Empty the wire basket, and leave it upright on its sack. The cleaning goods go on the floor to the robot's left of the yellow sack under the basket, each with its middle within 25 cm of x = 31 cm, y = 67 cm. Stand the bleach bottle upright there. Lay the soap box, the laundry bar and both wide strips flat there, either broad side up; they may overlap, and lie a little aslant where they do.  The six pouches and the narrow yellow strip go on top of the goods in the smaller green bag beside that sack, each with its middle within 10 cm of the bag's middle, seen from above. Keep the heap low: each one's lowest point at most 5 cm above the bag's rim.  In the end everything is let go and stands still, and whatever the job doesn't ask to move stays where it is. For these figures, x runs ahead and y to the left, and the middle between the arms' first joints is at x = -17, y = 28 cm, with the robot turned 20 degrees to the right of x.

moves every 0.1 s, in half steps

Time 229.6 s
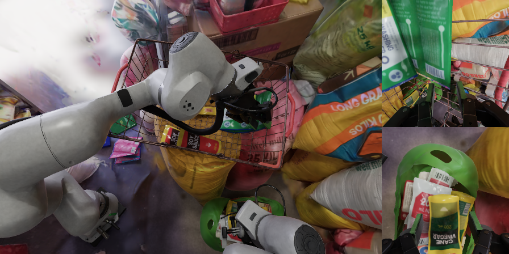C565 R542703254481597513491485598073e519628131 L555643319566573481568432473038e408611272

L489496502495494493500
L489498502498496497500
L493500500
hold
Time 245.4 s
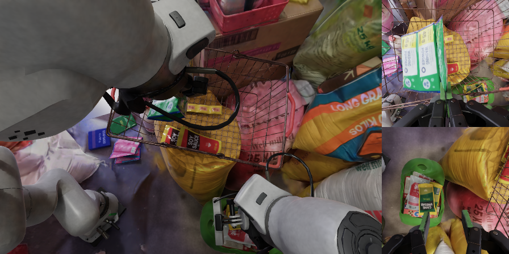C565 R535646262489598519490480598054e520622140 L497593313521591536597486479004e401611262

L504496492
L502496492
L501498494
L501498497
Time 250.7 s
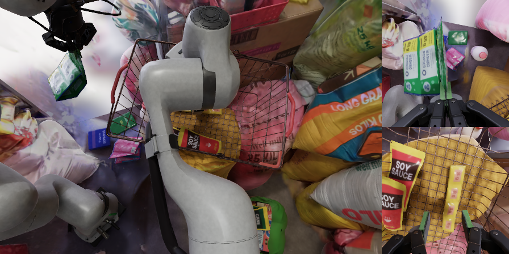C565 R503650342493599512489488599054e516623222 L417620364473596504579519558003e396610268

R516534509503502493500 L475546524496480508497
R518528505503502493500 L479542519497482507497
R518524502504500492500 L482536517497484507497
R517520500505500494500 L487532513499486506497
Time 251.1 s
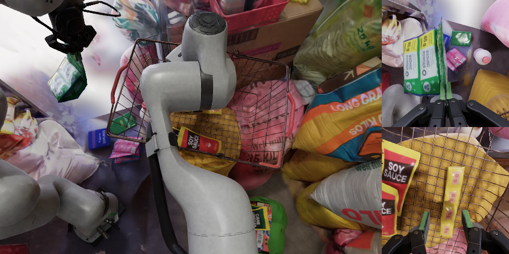C565 R503654344494599512489488599054e516623223 L414625367472596500575522563003e396610270

R516518499504500495500 L489528512499488506497
R517514493503500493500 L491526511499488506497
R519512492503500493500 L491526511499490506497
R517512493504500495500 L491526511499490506497
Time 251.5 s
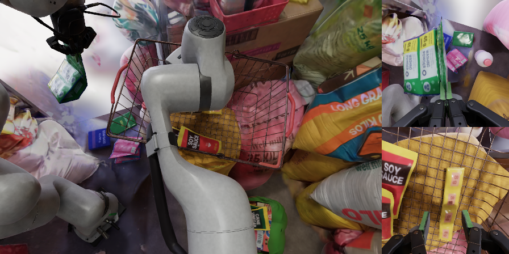C565 R502657345494599512489488599054e516623223 L413628368471596498573523565003e396610270

R517510493504500495500 L492522510499490506497
R518506490504500495500 L496518508499492506497
R518502490504500495500 L497512507501492504497
R518498488504500495500 L499510506501494504497
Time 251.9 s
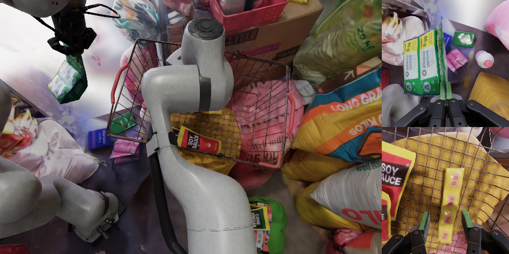C565 R502658345494599512489488599054e516623222 L412629368471596497572524566003e396610271

R518498488504500495500 L498510504501494504497
R518498488504500495500 L499508503501494504497
R517500486 L499508503501496504497
R513506487 L499506503
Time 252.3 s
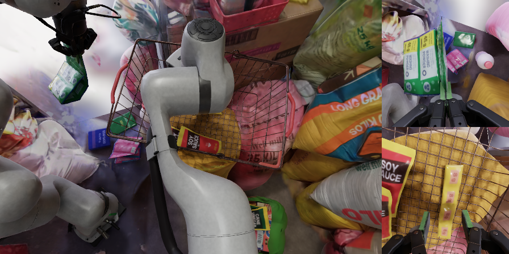C565 R504656345495599514489485598054e516622220 L412630369471596496570524567003e396610271

R510510490
R508512497
R504510502 L497498499
R502506506 L497496499
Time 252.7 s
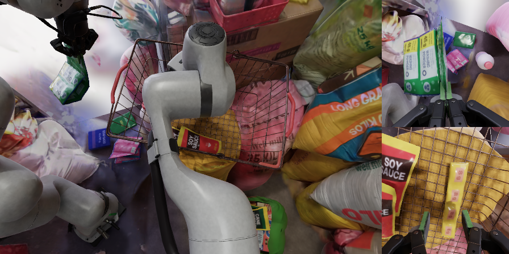C565 R505658343496599513489486598054e517621218 L413631369470595496570524568003e396610271

R499502506 L496496501
R499498506 L494496499
R499498506 L497498499
R499498506
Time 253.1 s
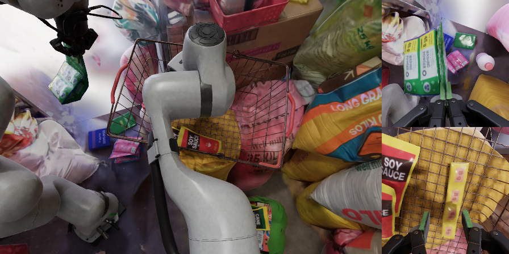C565 R505658343496599513489486598054e517621218 L412631369469595497569525568003e397610271

R499498506
R499498506
R499498506
R499498506
R501498504
R501500504
R501502504
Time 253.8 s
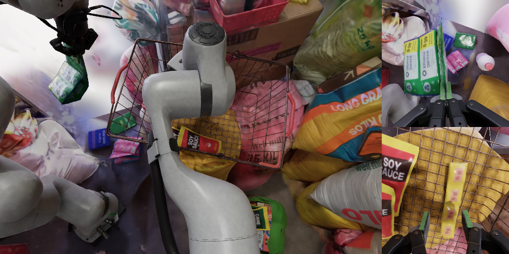C565 R505657344496599514489486598054e517621219 L412631369469595497569525568003e397610271

hold
hold
hold
hold
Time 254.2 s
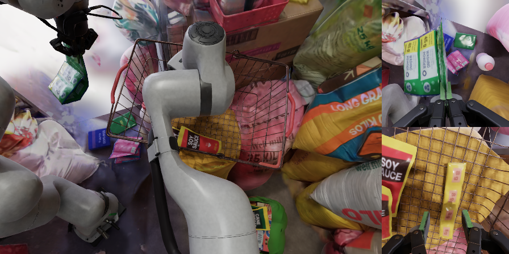C565 R504658344496599514489486598054e517621219 L412631369469595497569525568003e397610271

R501498494
R501498494
R501498494
R501500494
R502500496
hold
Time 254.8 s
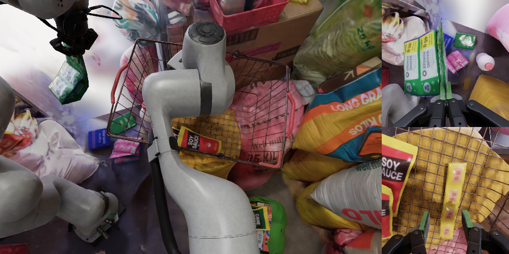C565 R505658344496599513489486598054e517621220 L412631369469595497569525568003e397610271

hold
R506506505500510500500 L487524509496492501497
R510512515502520499500 L474548522494484502497
R515518521503530501500 L464572532491478501497
R511520524503530501500 L466570535491478501497
R507530524503524501500 L468578541491476501497
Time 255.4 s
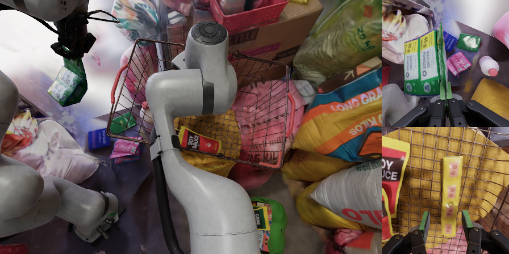C565 R507659345497599513499487599054e517622220 L407638372468594491564528571003e397610272

R501540523504518499500 L470582542491474501497
R499548523504514499500 L470588545491472501497
R498544518503512498500 L476574536493476500497
R498536511502510499500 L476576536492476498497
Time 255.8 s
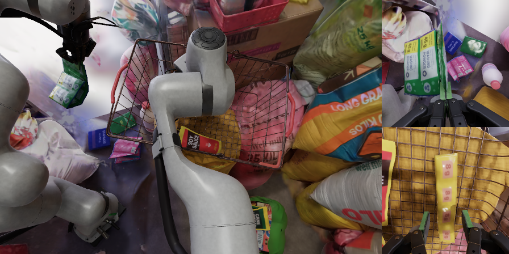C565 R508664348498599514503486599054e517622221 L402649377467593484556533576003e397611277

R496528508502508499500 L476578536493476497497
R496524508504508499500 L474586537493472497497
R496520508504508499500 L480574531493476497497
R495522506504508499500 L480578531492476496497
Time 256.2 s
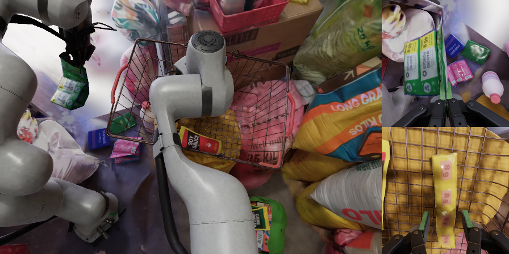C565 R508667349498599514503486599054e517622221 L397659381467592479548536580003e398611281

R496522505504506499500 L481582532492474496497
R495522503504506499500 L480588535494472495497
R495520503503506501500 L486576529494476495497
R496520501502506499500 L486580529494474495497
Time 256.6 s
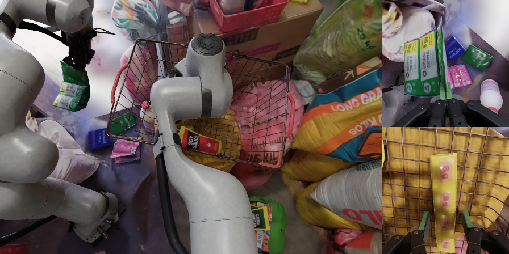C565 R508670349498599514504486599054e517622221 L392669385467591473541539583003e399612287

R496520501502506499500 L485582532494474495497
R495522503504506499500 L482590534494472495497
R496520505504506499500 L488576528495476493497
R495516503504506499500 L486580529494474495497
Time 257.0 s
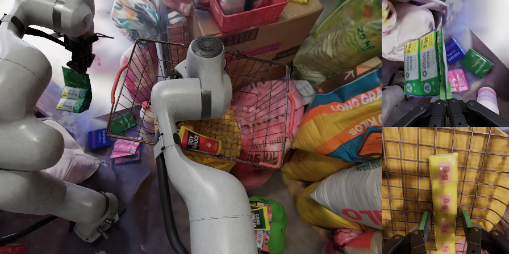C565 R508672349498599514504486599054e517622221 L388680389469590469534541585003e399614293

R496510501504506499500 L484582530494474495497
R496506501504506499500 L482590534494472495497
R494504499503506501500 L486576529494476495497
R494504499502506499460 L485580532495474496497
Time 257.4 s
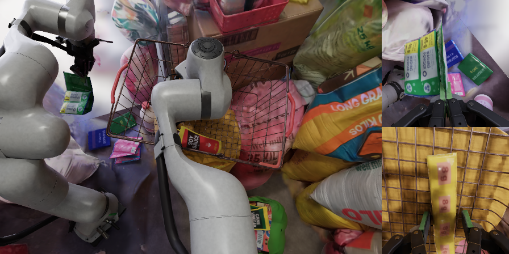C565 R508672350498599514504486599054e517622221 L384691393471589464527544586003e400616300

R495504496502506499460 L485580535495474496497
R495504496502504499460 L483586538495472496497
R496508491499502498462 L488570535495476496497
R499508491497500499464 L485572539495476496497
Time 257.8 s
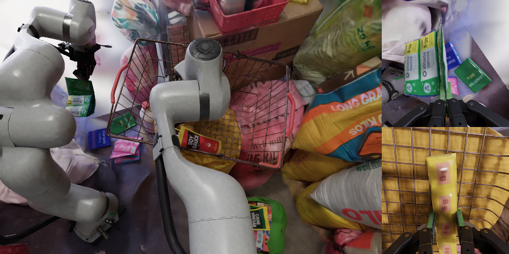C565 R507672350499599516506484599035e517622220 L380702396473587460520546586003e400619307

R498508494497500499465 L485576542495474496497
R499508496498500501465 L483582546495472496497
R501508497 L487570541495476496497
R501508497 L483574543496476498497
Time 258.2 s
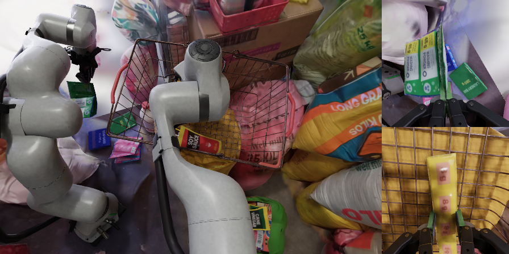C565 R507672350499599516506484599035e516621220 L376712400475586456514548586003e400624315

R501508497 L484578545496476498497
R500508500 L483586546494474499497
R500508500 L487572541496476498497
R500508500 L485576542494476499497
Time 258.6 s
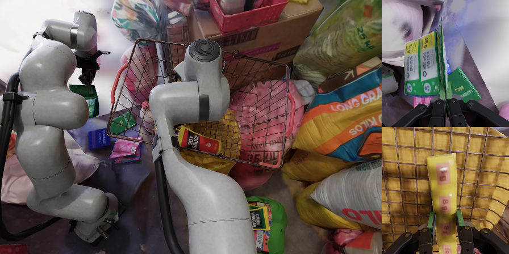C565 R507672350499599516506484599035e516621220 L373723404478585452508550586003e400630323

R500508500 L483580543496476498497
R500508500 L482586544494474499497
R500508500 L485574539497478499497
R501490494 L485580539497478499497
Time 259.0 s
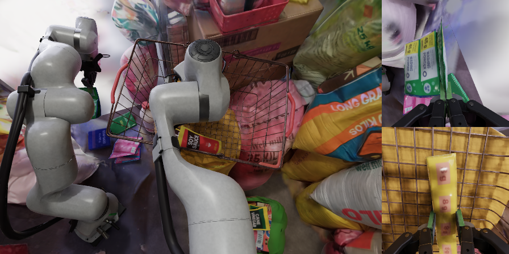C565 R507672350499599516506484599035e517621220 L370734409480584449502552585003e399638331

R502472492 L485584539497478499497
R501454487 L485590539496478501497
R502448489 L488576535497480499497
R505422482 L489582534497480499497
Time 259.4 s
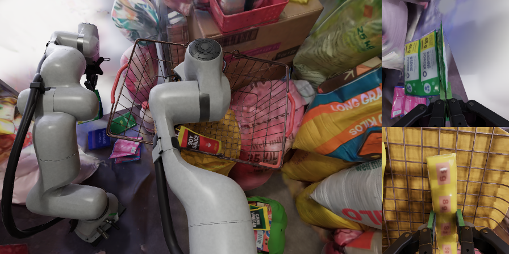C565 R507670347499599514506486599035e517621219 L367745412482583447498554584003e398647338

R510402476 L491584530497482499497
R513386469 L493590529497482499497
R511404478 L496572522499484498497
R514406471507498503490 L498562518499486498497
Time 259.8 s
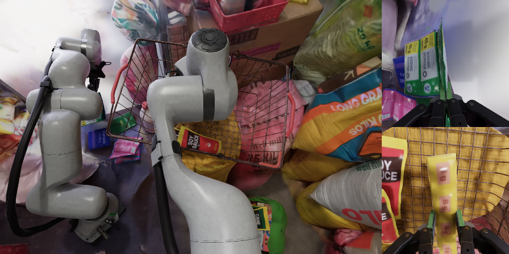C565 R509659342499599514507486599035e517619216 L365756415484582445495555583003e396655343

R518410466507498503490 L500554514500486500497
R523406455505496504490 L503550512500486500497
R520416462505496504490 L505542511502488499497
R523414455506494505490 L506538508501488497497
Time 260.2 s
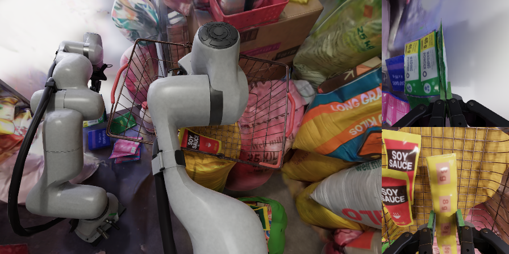C565 R512650336499599515509485598035e518617211 L365762415484582445494555583003e396659345

R523414453506494505490 L505534507501488497497
R528412445505492507490 L503540508501488497497
R522424454505492507490 L503540508501488497497
R521422449506492508490 L503540508501490497497
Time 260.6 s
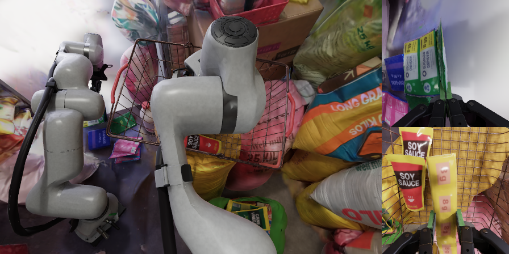C565 R516641329499599516509484598035e519615205 L365762416484582445493555583003e396660345

R522422447506492508490 L502536506501490497497
R524418440506490508490 L502536506501490497497
R518430449506490508490 L502536506501490497497
R521428445506490508490 L502536506501490497539
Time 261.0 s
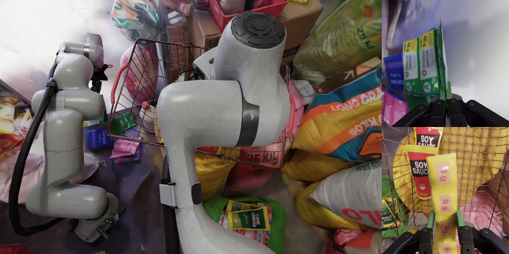C565 R520633321498598517509483598035e520614200 L366763416485582444492555583004e396661346

R520428440506490508490 L499532506501492497539
R525426434506490508490 L495524503500496500538
R519434446507492507490 L498508504500498500525
R521434442507492507490 L502492503500498500513
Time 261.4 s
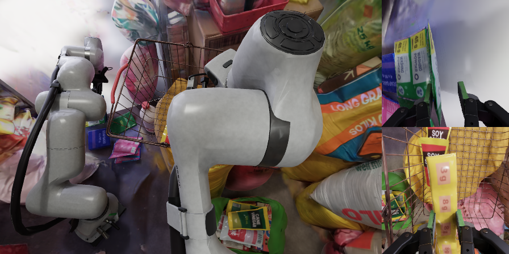C565 R525626312496598518509482598035e522612194 L365769416487582444490555583042e395665347

R520434438506490505490 L507482503
R524434428505490507490 L506482498
R520442440505490507490 L504486492
R522444437506490505490 L504490488
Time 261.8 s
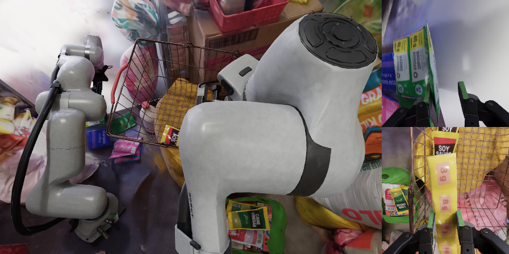C565 R530619303495598518508482598035e523612189 L365768418487582445491555583043e395665347

R526446432505488504490 L504492488
R530448424504488502490 L503492491
R524456435504488502490 L503494493
R526468432503488501490 L506484501
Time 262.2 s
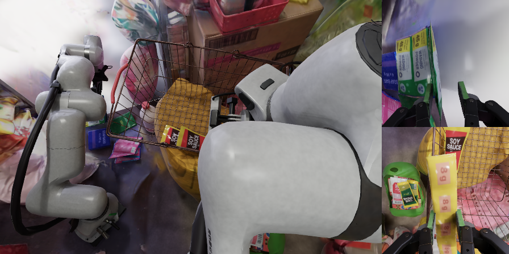C565 R535615293495598518507483598035e523611183 L365767417487582444490555583043e395665347

R530480426502488499490 L506478508
R539490418499488496490 L507470514
R533490431501488494490 L505476518
R535504430500486493490 L504472519
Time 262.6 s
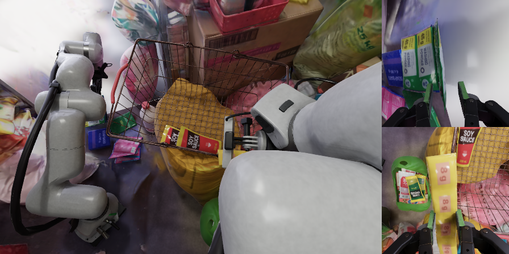C565 R540615283495599516504485599035e524612176 L366763418488582443490556582043e395665347

R536518429500486490490 L504468519
R540530424498484487490 L502464521
R532524437499486488490e484508434 L501470519
R530528441502486489490e483512429 L498462516
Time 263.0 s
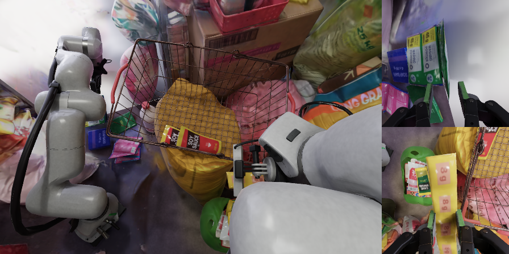C565 R545621273498599511499489599035e524613167 L367757420488582443490556582043e395664347

R532534444504484488490 L497452514
R537542444502484484490 L496440512
R529532454503486486490 L498448511
R527534455504484485490 L497444509
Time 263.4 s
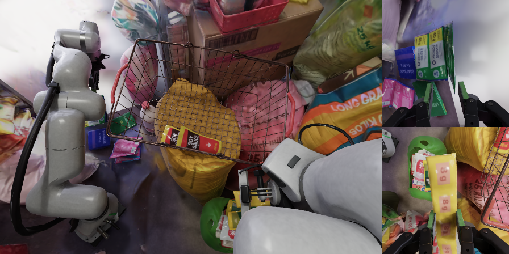C565 R550629265502600508494492600035e523614158 L367749421488582443489556582043e395663346

R531538453504484485490 L496442508
R536544449503482483490 L495436506
R528532456505486487490 L495448506
R528534456505484487490 L495446506
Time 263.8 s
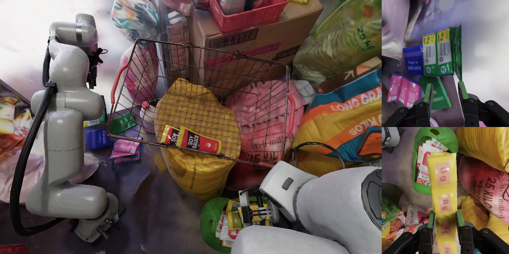C565 R554639259507600505489496599035e522617150 L368739421488582443488555582043e395661346

R533536456505484487490 L493444505
R538542452504482485490 L492440506
R533532460505486487490 L492448506502506499500
R530526465507486488490 L490452507502506499500
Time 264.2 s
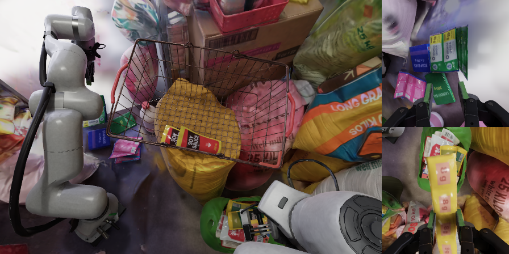C565 R558649252511599503483499599035e522621142 L368731421488582444488555583043e395660345

R526516470507488488490 L490460507502506499500
R524508474508488490490 L489466505500506500500
R523502480508488490490 L489472505
R522496483508490490490 L489476505
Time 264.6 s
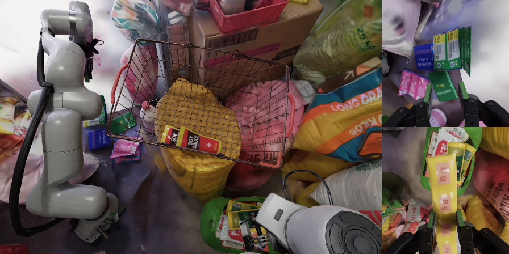C565 R560655248514599503480500598035e522624137 L368725421488582444488555583043e395659345

R520490486507492493490 L487482506
R519484489507492493490 L487484506
R520480491507492493490 L486486507
R520480491507492493490 L486488507
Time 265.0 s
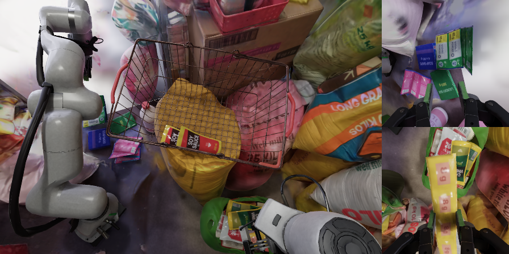C565 R561659246515599502478501597035e522625134 L368722421488582444488555583043e394659345

R520480491507492493490 L486488507
R519476492510494493490 L484494508
R517470496510494493490 L484500508
R515466497510496493490 L484504508
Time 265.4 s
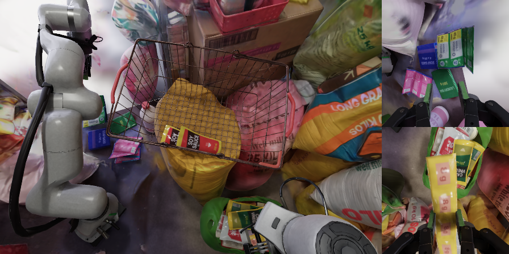C565 R562661245516599502477502597035e522626133 L369720421488582444488555583043e394659345

R514462500508496494490 L483506507
R514462500508496494490 L483508507
R514462503508496494490 L483508507
R512464499507496495490 L484508508
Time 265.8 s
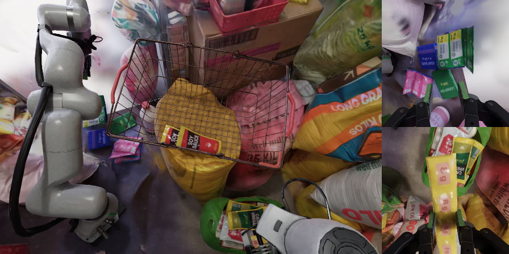C565 R563659245517598505475499597035e521627132 L368720421488582444490555583043e394659345

R507470500 L487508509
R503480501 L490506507
R499492503 L495504503
hold
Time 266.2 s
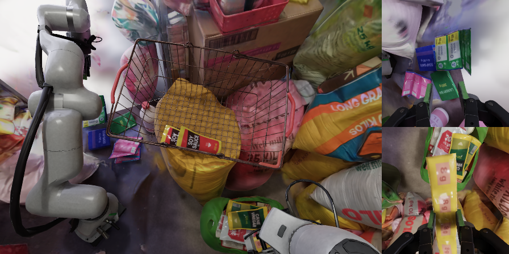C565 R564655245519598508474497597035e520628132 L367721422488582444490555583043e393661345

R498504501
R498504501 L499496498
R498504501 L499496498
R498504501
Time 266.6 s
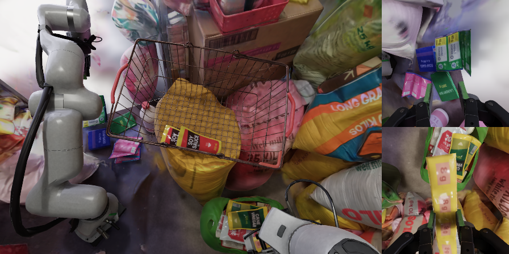C565 R564655245519598507474498597035e520627132 L366721422487582444490555583043e393661346

R498504501
R499504503
hold
hold
